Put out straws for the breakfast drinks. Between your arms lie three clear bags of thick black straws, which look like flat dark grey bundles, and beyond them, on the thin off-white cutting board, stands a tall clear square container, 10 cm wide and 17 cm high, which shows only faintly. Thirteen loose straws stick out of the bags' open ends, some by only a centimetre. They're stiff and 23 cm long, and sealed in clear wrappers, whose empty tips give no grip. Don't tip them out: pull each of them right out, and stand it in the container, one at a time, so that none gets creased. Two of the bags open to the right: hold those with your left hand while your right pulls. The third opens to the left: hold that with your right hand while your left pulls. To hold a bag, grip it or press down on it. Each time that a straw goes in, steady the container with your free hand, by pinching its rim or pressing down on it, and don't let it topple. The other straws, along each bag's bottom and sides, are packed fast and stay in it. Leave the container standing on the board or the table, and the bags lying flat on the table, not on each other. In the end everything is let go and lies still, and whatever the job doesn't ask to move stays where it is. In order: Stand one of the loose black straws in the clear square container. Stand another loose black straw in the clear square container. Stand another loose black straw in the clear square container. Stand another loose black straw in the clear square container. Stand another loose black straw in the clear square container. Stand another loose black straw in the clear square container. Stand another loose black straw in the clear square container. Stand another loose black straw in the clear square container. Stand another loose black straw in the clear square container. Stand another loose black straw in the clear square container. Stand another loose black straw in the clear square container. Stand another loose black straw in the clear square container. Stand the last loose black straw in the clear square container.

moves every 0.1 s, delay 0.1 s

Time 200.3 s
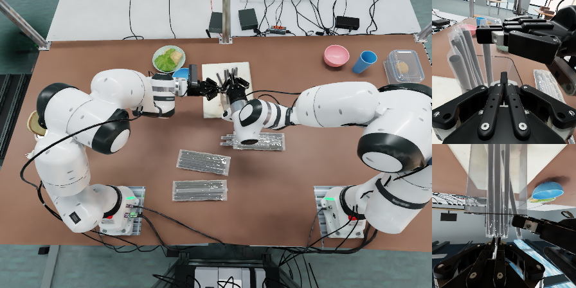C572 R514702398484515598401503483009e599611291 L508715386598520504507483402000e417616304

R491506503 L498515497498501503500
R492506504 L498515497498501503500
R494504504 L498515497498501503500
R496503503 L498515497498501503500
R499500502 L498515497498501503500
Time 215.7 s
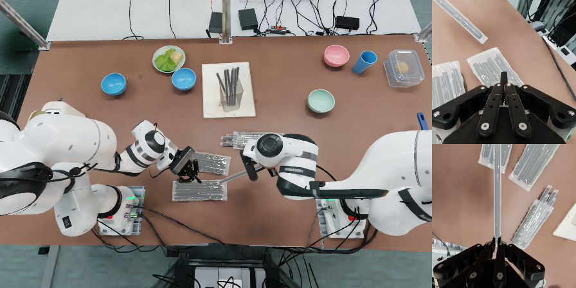C572 R550723298519598509465499594009e632593259 L477735281562559447445484418000e391594273

R489482524499488491491 L507482522500497493500
R490479526500486490491 L506483524500497493500
R488473531500485490491 L506483528500496493500
R490478524499488492491 L505486524501497494500
R490477525499488492491 L505487525500497494500
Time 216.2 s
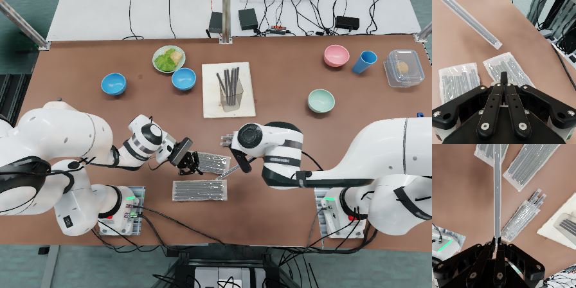C572 R545715309528595515452500588009e626594263 L479731289568555451450486414000e390594274

R490476527500486492491 L506487526500497494500
R488472531501484491491 L507487530500497494500
R491478523499488493491 L506490524500498495500
R491478524499488493491 L506491525500498495500
R491476527500486492491 L506493527500497496500
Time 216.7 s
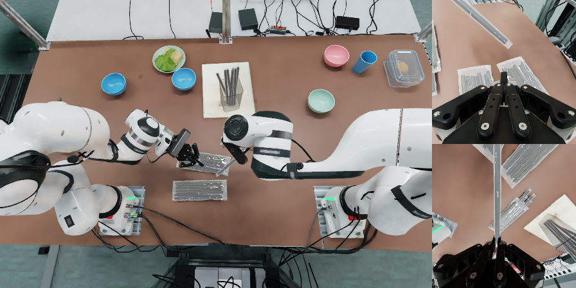C572 R540706319532592523440501580009e621595267 L480727298573552455455487412000e389594275

R489472532501484491491 L506493531500496495500
R492478524500487493492 L506494526500497496500
R491478524500487493492 L506494527499497496500
R491477527501485493492 L507493529499496495500
R490473532502484492491 L508492532499495495500
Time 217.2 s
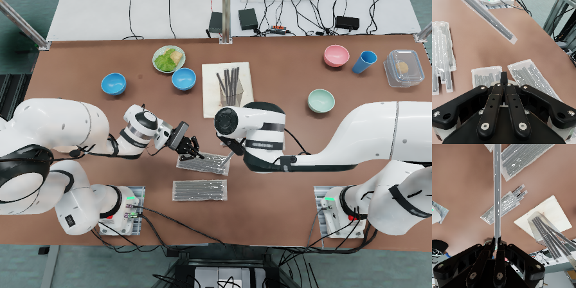C572 R535697330534588533428502570009e618596269 L481725306577549459459488409000e389595277

R494479523500487494492 L507494527499496496500
R494478525501487494492 L508494528499496496500
R494476528502486494492 L509493530499495495500
R492473532503484493492 L510491534499494495500
R492471535504483493492 L510490539498493494500
